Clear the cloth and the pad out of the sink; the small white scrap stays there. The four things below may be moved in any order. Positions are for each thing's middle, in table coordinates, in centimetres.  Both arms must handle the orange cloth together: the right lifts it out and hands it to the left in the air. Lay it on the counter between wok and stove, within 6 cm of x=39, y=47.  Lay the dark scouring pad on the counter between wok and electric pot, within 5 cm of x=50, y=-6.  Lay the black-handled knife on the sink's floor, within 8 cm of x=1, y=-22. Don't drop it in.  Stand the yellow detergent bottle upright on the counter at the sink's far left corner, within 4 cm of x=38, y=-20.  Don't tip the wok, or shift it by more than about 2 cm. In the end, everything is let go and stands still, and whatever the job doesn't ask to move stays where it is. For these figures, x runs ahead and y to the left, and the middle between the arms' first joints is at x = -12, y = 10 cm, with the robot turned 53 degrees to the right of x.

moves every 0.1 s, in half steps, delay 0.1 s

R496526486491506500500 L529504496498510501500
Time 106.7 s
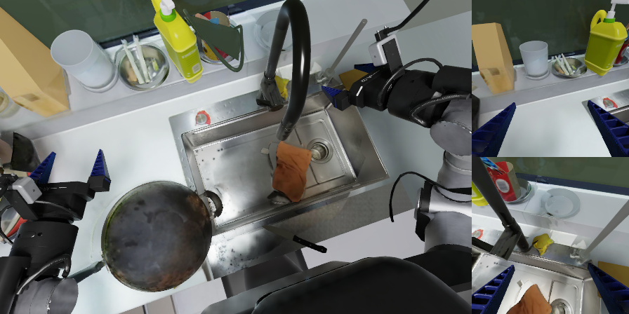C577 R565629331457561567583499555104e619627248 L412624282494525597600500506103e428633157

R490552474481510497500 L558508492494518501500
R486566465477510497492 L568510489494520501500
R486564465479512496492e518488492 L568510489495522502500
R486564465479512496492e523482492 L568512489492522501500
R491564465479510496500 L568510489492522501500
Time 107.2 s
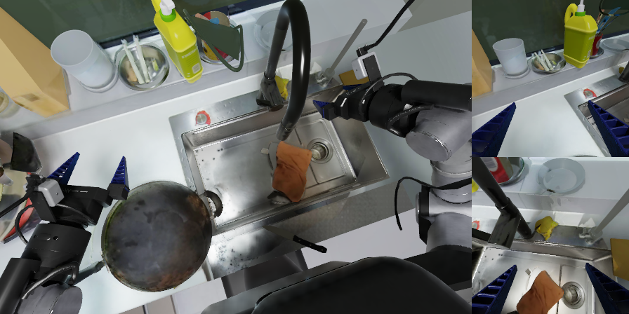C577 R562642324464572560589507545096e620627248 L426626280510529595599501489103e426630154

R489564466479510496494 L569512489495522502500
R488564464479512496495e506492504 L567512488495522502500
R486562465477512497494e511484506 L569512489492522501500
R489564466477510497500 L568512489492522501500
R487564466479510496494 L569508489495522502500
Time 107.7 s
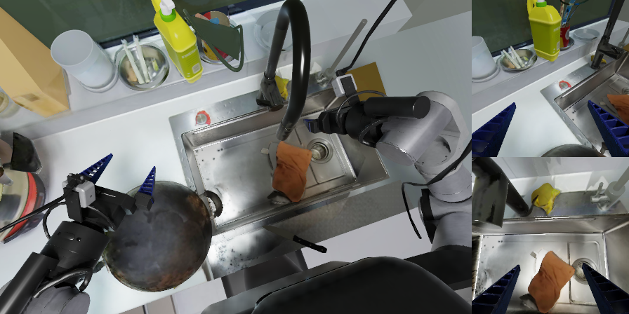C577 R560658315472584548594512533088e621626248 L444628277528535589595501470103e423627155

R487562466479512496495e497498508 L568510489495522502500
R487562466478512499494e500492511 L569510489493524503500
R490562467479512496500 L569510489493524503500
R489562466479512496494 L569510489495524504500
R487560466479512498495e491502509 L569510489495524504500
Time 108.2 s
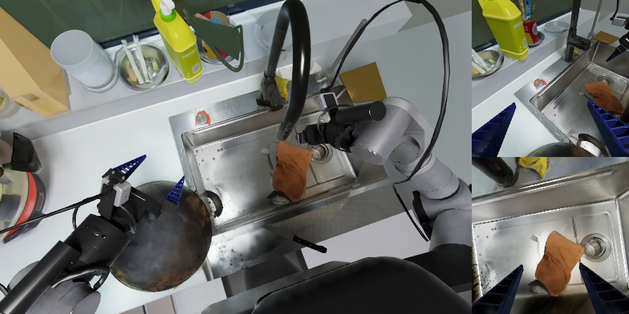C577 R557675307479592533597515519079e618627250 L462631274544541580587501451103e418625160

R490562467478512499494e494498511 L569510489494524505492
R490562467479510496495 L569510489494526505492
R487562466477512497494 L569510487494526505491
R487560466477512497495 L567512488494524505495
R489560466479512496494e484506509 L567512488495526504493
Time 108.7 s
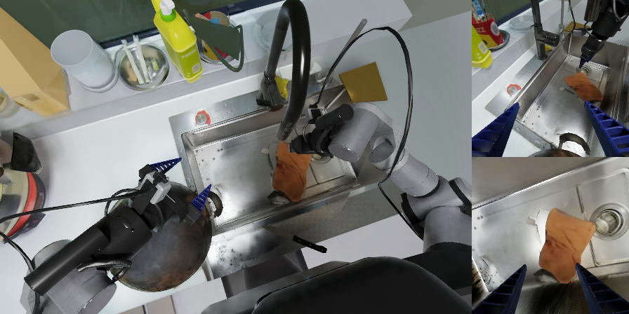C577 R554691298484597515599516504070e614630251 L480633271559547566574502432093e414623171

R487562466479512498495e484504509 L565512488496526506495
R489562470480512496494 L566512490494526507493
R486562469482512495500 L568512489494526507495
R483564477489508494500 L567512488494526507493
R482566480492506493500 L567512488494526507495
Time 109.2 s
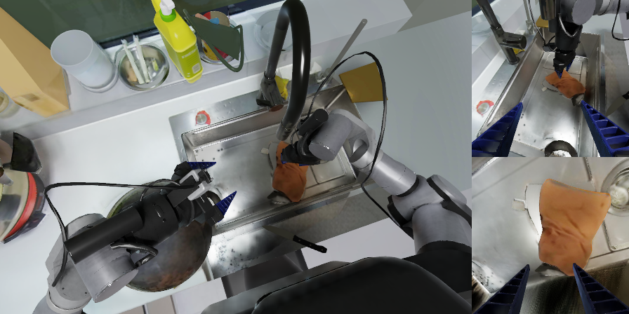C577 R551707290488599500599512491062e608634252 L497637268570553548556502417083e413623187

R480558485496502491500 L561510490495524504493
R481548491500500491500 L551508492495520504494
R482538495501500493500 L541508493497516503500
R491522495 L524504496499508503500
R493518499501500497500 L518504496499506503495
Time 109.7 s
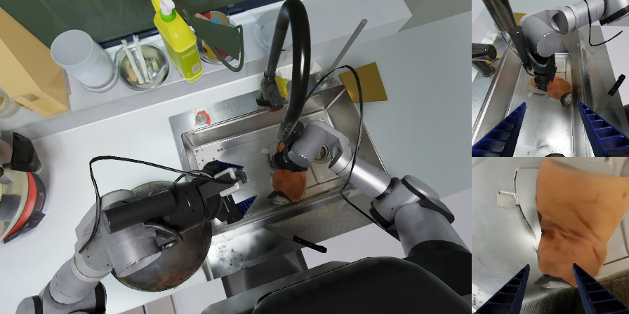C577 R547720286495600498599505488062e599639252 L510639266575558533540501408075e417624202

R491520500502500495500 L522504495498508501495
R489520496 L520504495496508502500
R491516500 L516504497497508503500
R496512500501500497500 L514502498498506501500
R493510499 L512502497
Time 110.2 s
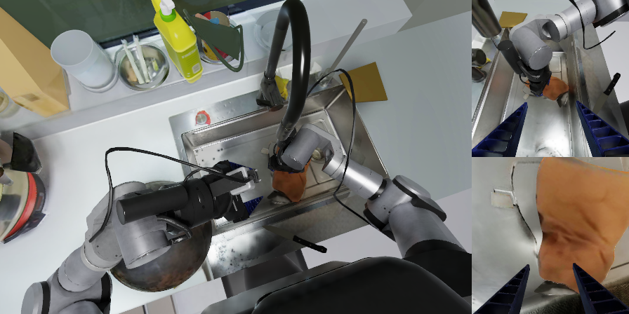C577 R545725286498600499599502488062e596640252 L515640265575560528534500406070e419624207

R493510499 L512504497500504500500
R496510500501500497500 L512504497499506503500
R496510500 L510502498
R493506499 L508500499
R496502502 L504502498
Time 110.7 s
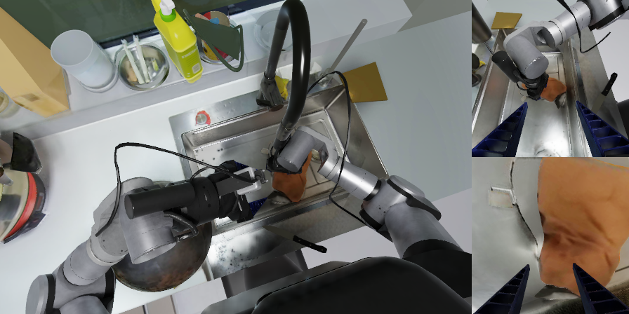C577 R544727286500600499599500488062e594641252 L517640265576560525531500405070e421624210

hold
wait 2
R499510498
R501518497502498499500
R504520494
R503514492
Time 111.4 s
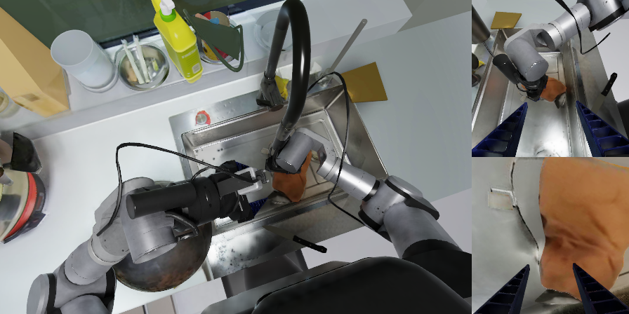C577 R544729286500600501599500489062e593641252 L517640264576560525531500405070e421624210

R504512494
R501512497
R503514497
R501512497
R501512497
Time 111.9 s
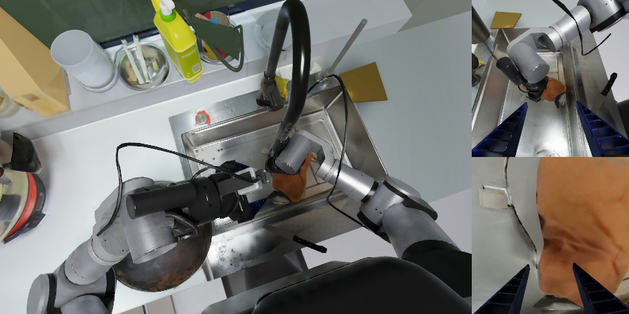C577 R544732286500600501599500489062e592642251 L517640264576560525531500405070e421624210

R501510497
R501506497500498500460
R501504497500498500460
R498504495498500501460
R507506492497500499468
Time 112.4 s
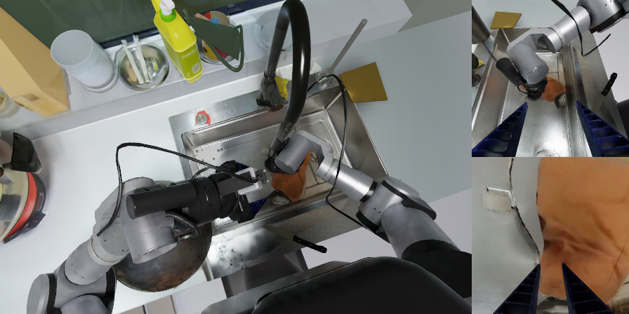C577 R543732286499600501599501489026e592642251 L517640264576560525531500405070e421624210

R510506493498500496480
R510504493498500496491
R506504495499500498491
R505502496497500499491
R504502494
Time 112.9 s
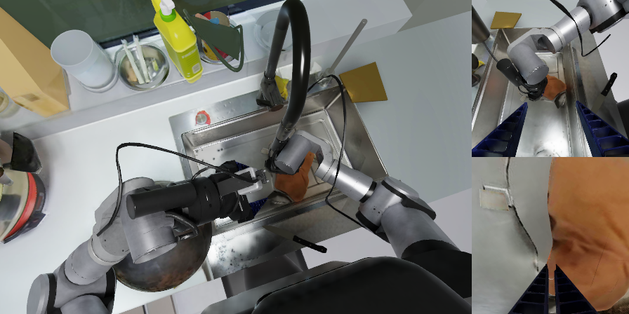C577 R544733286500600501599500489010e592642251 L517640264576560525531500405070e421624210

R505502496
R505502496
R505502496
R505502496
R505502496
R503502497
R503502497
R503502497
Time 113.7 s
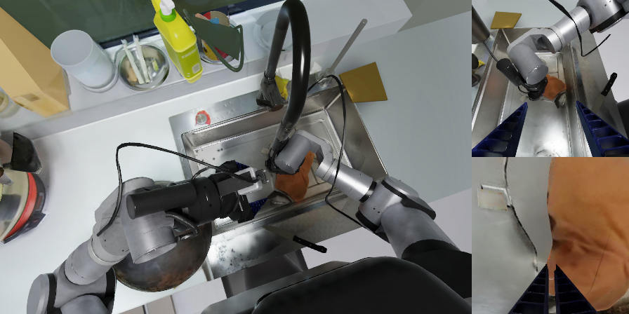C577 R544733286500600500599500489010e592642251 L517640264576560525531500405070e421624210

hold
hold
hold
R508472499500494504491
R517442499500490509491
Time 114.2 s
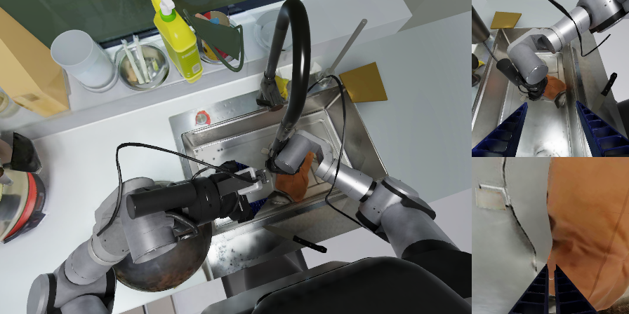C577 R545732285500600499600500490010e593641251 L517640264576560525531500405070e421624210

R510454508501494508491
R507454510501492508491
R513438505499488512491
R511454510501492508491
R508454507503492507491
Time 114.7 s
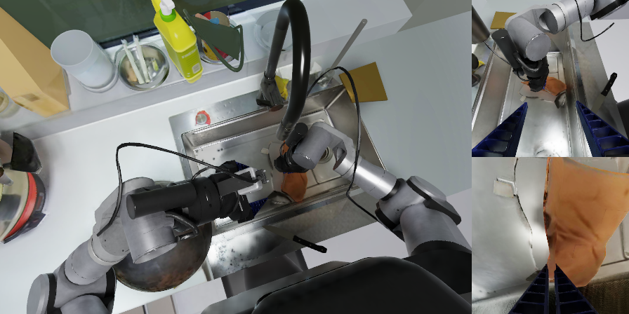C577 R549720285493600497600507498010e603637251 L517640264576560525531500405070e421624210

R510436502500488509491
R509452509501492506491
R501452508503492507491
R504436498502488510491
R504440505504488509491
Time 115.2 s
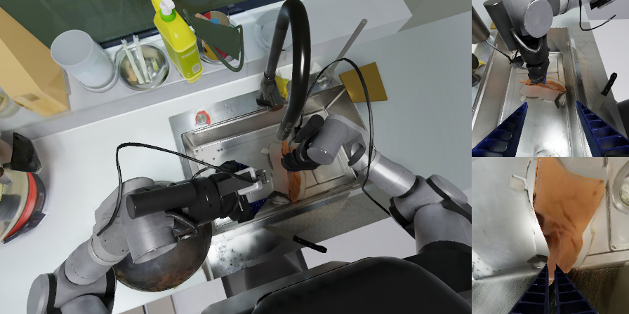C577 R551707284487599495599514507010e610633252 L517640264576560525531500405070e421624210

R503442501501488508491
R500432496502486510491e533458516
R500434500504488509491e534454518
R498434501504488509491
R497428497504486509491
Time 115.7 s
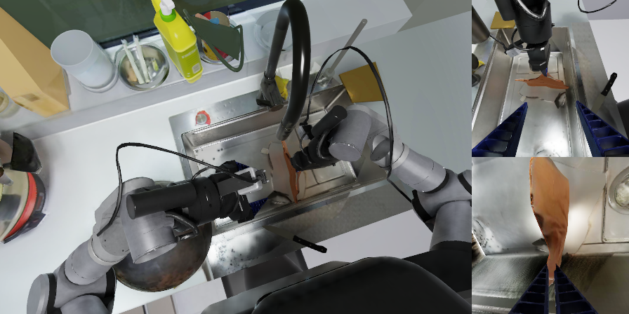C577 R553691281480598492596521518010e618624254 L517640264576560525531500405070e421624210

R499432498504488509491
R499434494503490512491e532452508
R501430488501492513491e537444503
R500440491502494510491
R500442489502496510491
